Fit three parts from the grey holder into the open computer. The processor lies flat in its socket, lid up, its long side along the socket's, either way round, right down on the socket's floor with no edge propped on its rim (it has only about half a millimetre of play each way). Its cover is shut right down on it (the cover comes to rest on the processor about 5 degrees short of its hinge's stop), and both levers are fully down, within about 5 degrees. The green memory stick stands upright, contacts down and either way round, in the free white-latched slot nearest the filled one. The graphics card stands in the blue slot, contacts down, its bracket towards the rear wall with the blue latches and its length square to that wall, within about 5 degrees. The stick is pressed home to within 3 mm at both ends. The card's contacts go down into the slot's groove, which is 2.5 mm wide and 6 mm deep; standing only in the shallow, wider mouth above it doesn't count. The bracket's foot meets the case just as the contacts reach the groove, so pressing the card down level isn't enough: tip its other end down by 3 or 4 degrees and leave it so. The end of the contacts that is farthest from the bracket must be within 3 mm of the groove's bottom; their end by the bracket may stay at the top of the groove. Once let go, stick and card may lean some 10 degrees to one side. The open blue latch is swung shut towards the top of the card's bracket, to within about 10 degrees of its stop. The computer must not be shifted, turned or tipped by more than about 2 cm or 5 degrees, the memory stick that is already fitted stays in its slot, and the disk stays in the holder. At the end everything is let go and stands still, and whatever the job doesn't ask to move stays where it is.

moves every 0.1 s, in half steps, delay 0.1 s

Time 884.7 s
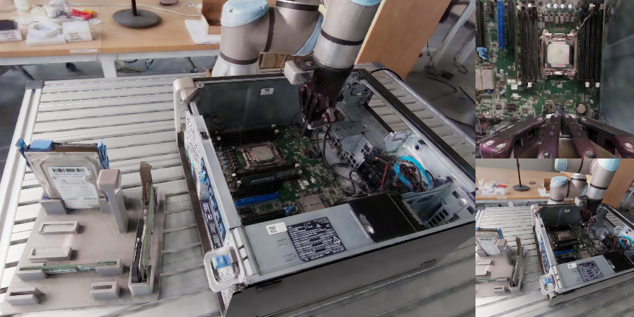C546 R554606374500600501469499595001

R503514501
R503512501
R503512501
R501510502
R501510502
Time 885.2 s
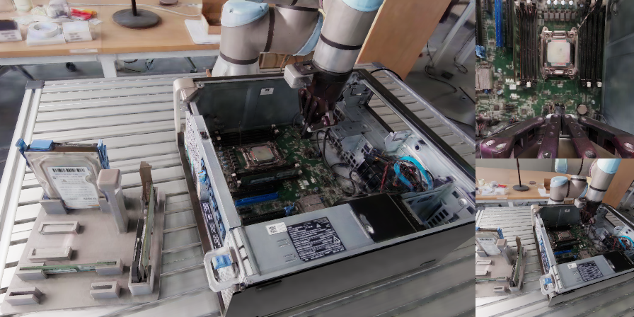C546 R554608374500600501469499595001

R501510502
R501510502
R503510501
R503508501
R503508501
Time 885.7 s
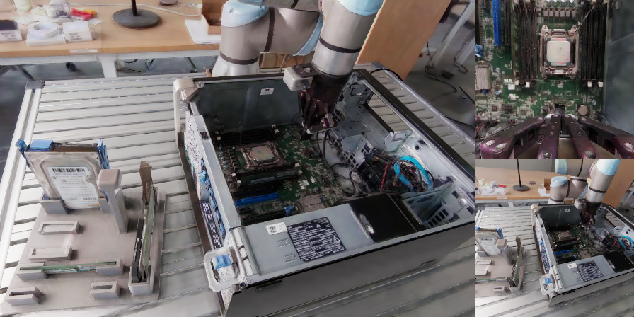C546 R554609374500600501469499595001

R501508502
R501508502
R501508502
R501506502
R500504500
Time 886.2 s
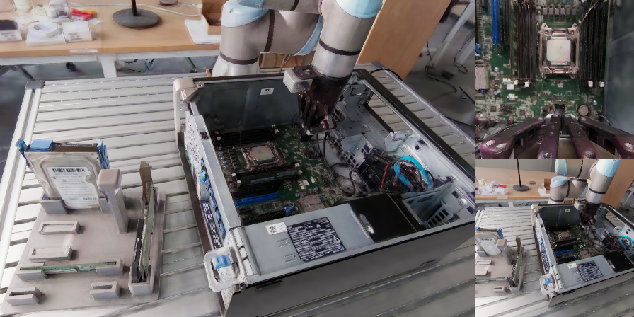C546 R555610374500600501469499595001

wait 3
R488490496
R477480493
R464468489
R456460483
R454460484
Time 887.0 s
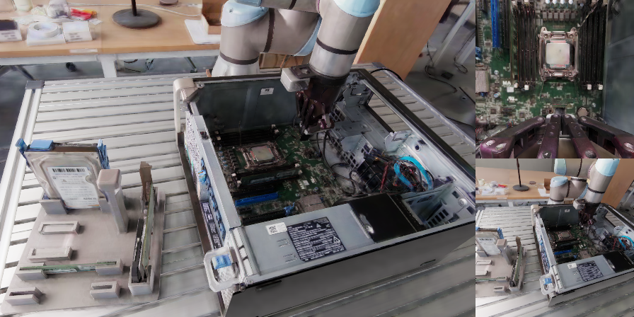C546 R553609374500600501469499595001

R454464484
R459468485
R459472485
R458476483
R459480485
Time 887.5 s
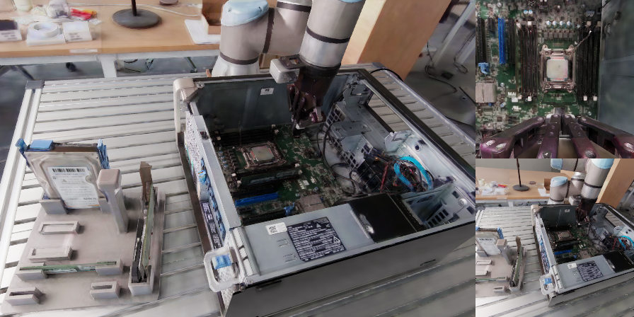C546 R546604372500600501469499595001

R456486483
R456492483
R457496485
R457502485
R457508485
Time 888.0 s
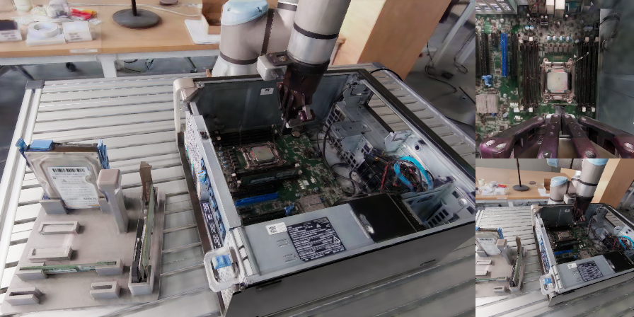C546 R540603369500600501469499595001

R459512485
R459518487
R462522488
R466524488
R474520492
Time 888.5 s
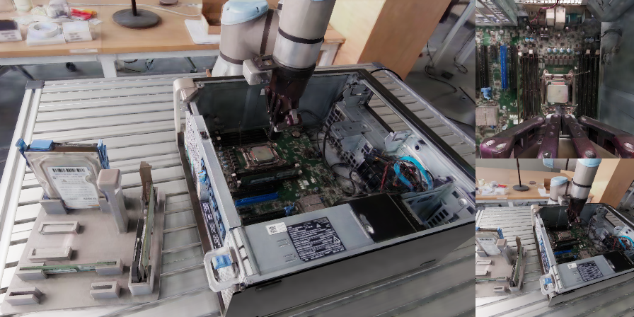C546 R534605367500600501469499595001

R477520493
R481520494
R481520494
R483522495
R483520495
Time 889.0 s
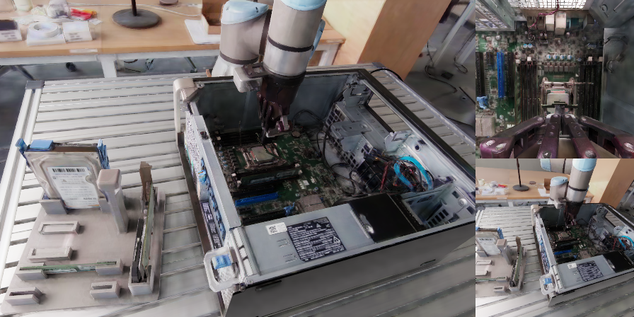C546 R530608366500600501469499595001

R488516496
R490514497
R492514496
R493514498
R493514498
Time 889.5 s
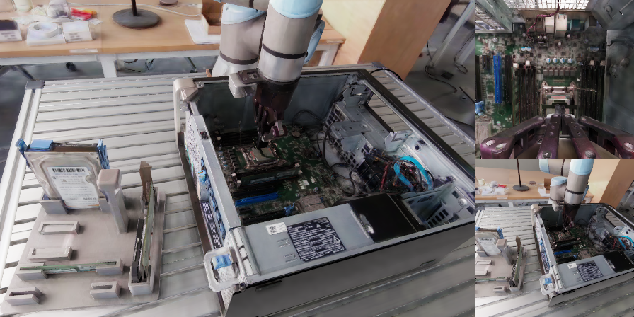C546 R529610366500600501469499595001

R493514498
R493512498
R495512498
R496510499
R497508499
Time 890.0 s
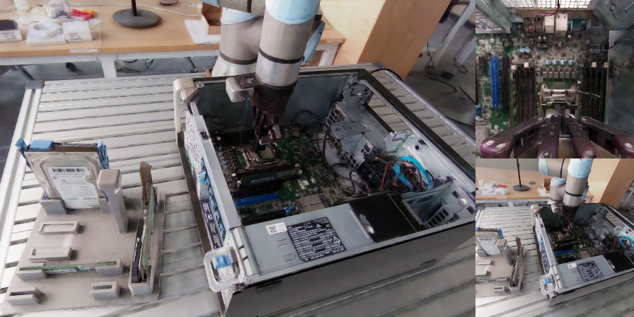C546 R528612365500600501469499595001

R497508499
R497508499
R497508499
R497508499
R497508499
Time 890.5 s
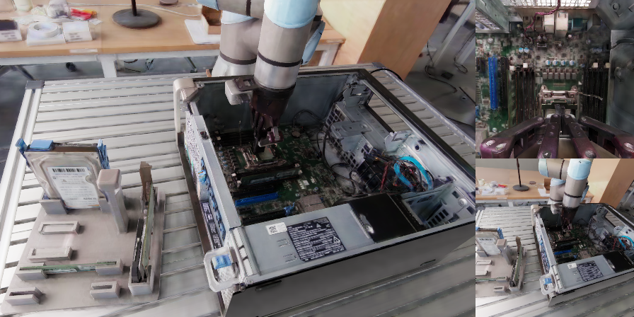C546 R528614365500600501469499595001

R497506499
R497506499
R497506499
R497508499
R497508499
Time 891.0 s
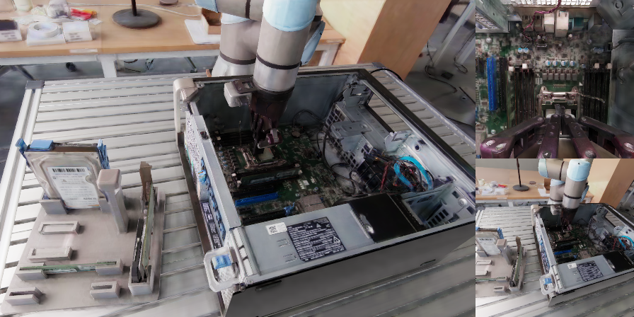C546 R527615365500600501469499595001

R498506501
R498504501
hold
hold
R475480494500500500514
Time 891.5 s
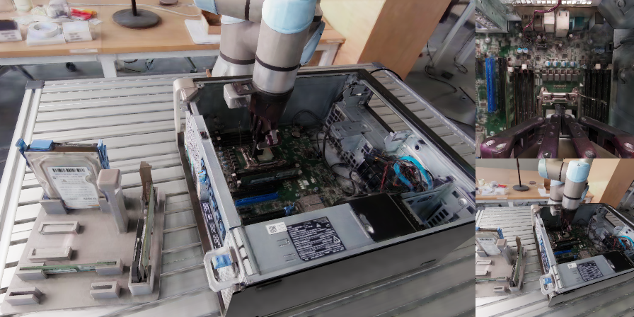C546 R527616365500600501469499595001

R452458485500500500511
R426440477500500500524
R409426468500500500524
R421438473500500500520
R440454479500500500519
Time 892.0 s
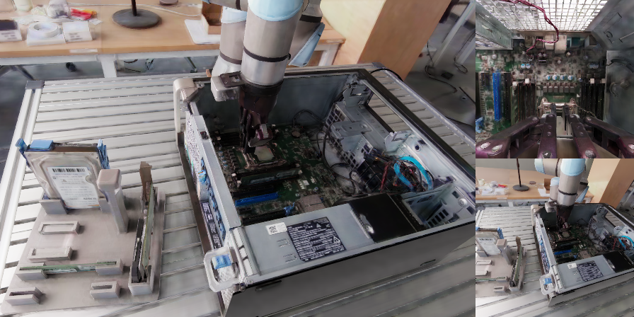C546 R520610363500600501469499595017

R462472488498500501540
R478484493498500501540
R488490496498500501538
R493494498500500500536
R495496498500500500523
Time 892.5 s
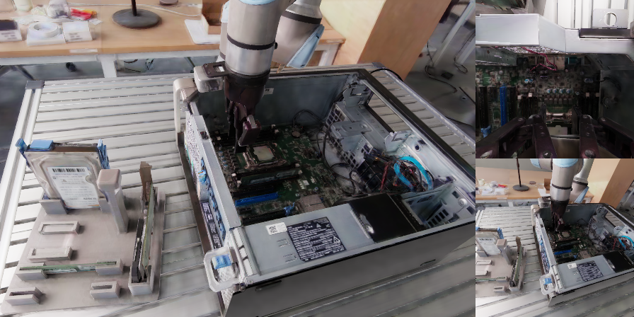C546 R514606361500600501469499595051

R497496499500500500508
hold
hold
hold
hold
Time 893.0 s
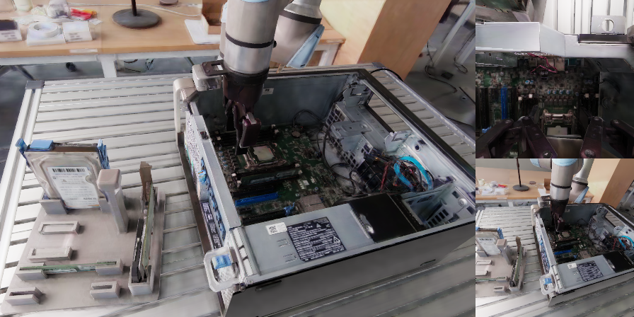C546 R514605361500600501469499595067

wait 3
R512500504
R523500507
R531500510
R539500514
R543502515
R541504515
R541508515
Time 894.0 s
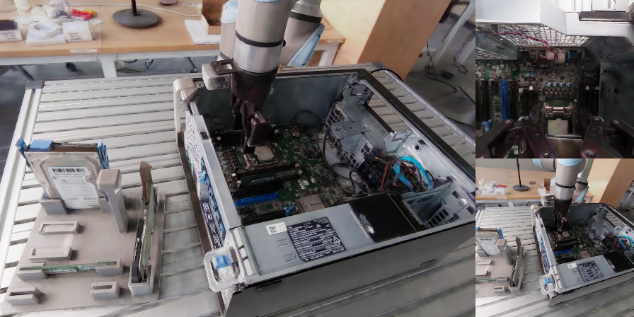C546 R518605362500600501469499595067

R541512515
R539514514
R536518513
R534522512
R532524512
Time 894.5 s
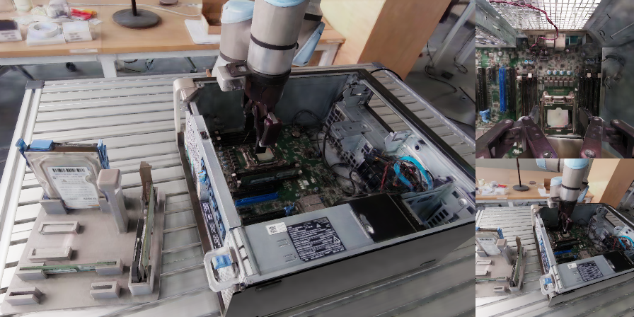C546 R524607364500600501469499595067

R527522510
R522522509
R520522508
R517522507
R517522507
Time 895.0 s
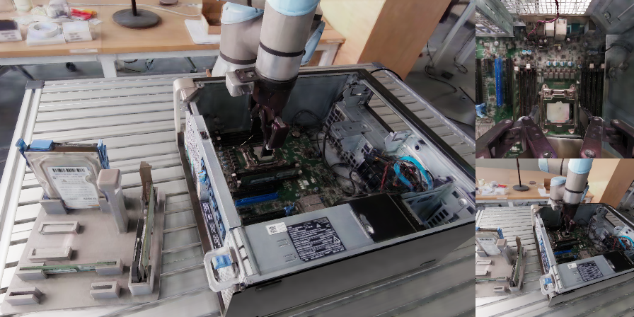C546 R528610365500600501469499595067

R515522506
R512518504
R510516505
R508516504
R508516504
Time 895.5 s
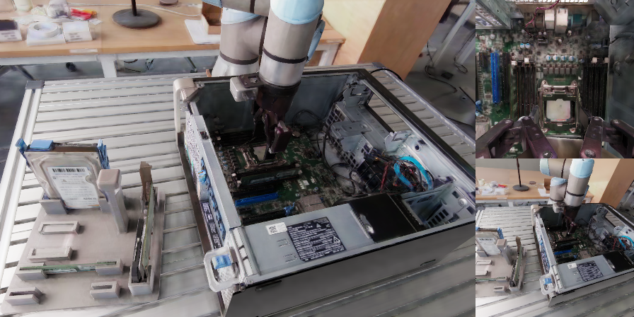C546 R530612366500600501469499595067

R508516504
R508514504
R506514504
R506512504
R505512502
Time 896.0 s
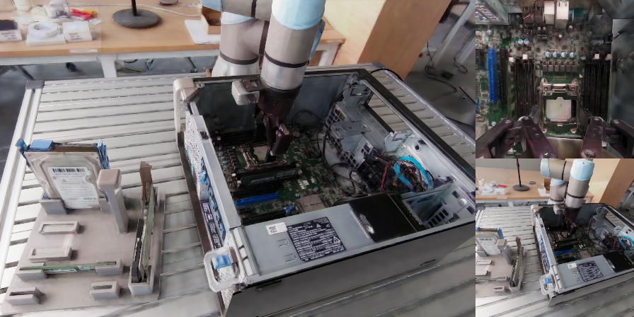C546 R531614366500600501469499595067

R503512503
R503510503
R503510503
R503510503
R503510501
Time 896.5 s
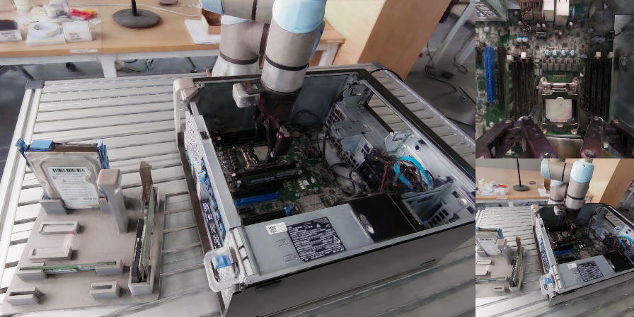C546 R531616367500600501469499595067

R503510501
R503510501
R503510501
R503510503
R503510503
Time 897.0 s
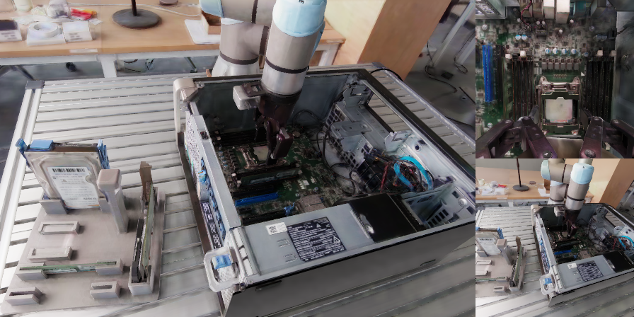C546 R532617367500600501469499595067

R503508503
R501506502
hold
hold
hold
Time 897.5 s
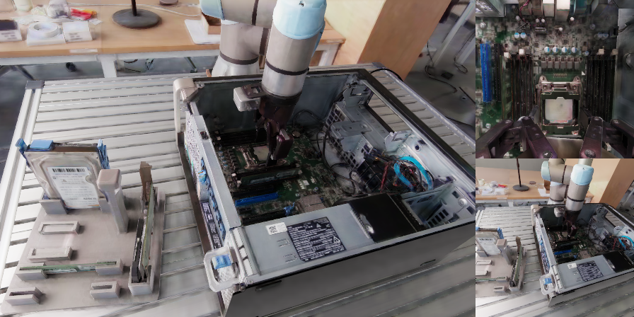C546 R532618367500600501469499595067

R499456498500500500493
R498412494500500500493
R498370488500500500481
R497340484500500500481
R496326482500500500473
R498318482500500500475
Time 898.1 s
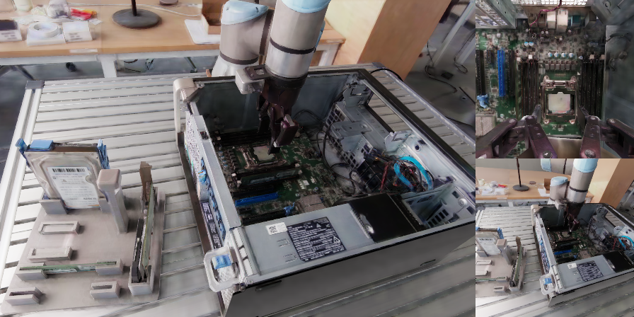C546 R532605366500600501469499595055

R497360486498500501472
R497358486498500501475
R497354486498500501485
R498384488500500500488
R499416492
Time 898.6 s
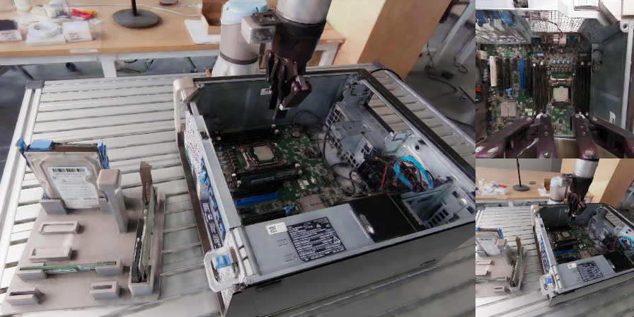C546 R531583363500600501469499595024

R501448496
R499472498
R499484498
R500492500
R500494500
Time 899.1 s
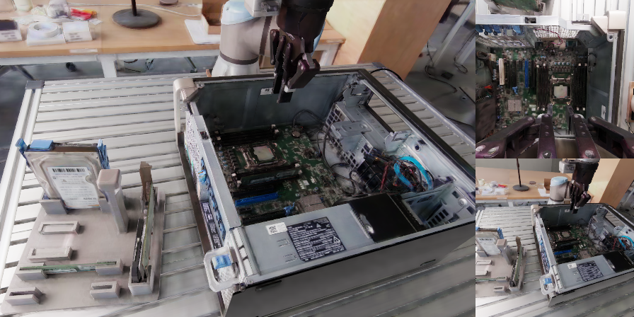C546 R531575362500600501469499595023

hold
hold
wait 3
R491498486
R468486452500504500500
R431472399500508500500
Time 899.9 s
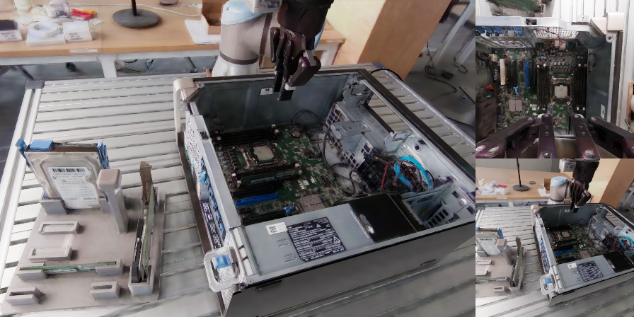C546 R531574362500600501469499595023

R383458340500512500500
R329454288500516500500
R351464321500512500500
R310474299500514500500
R354486354500510500500
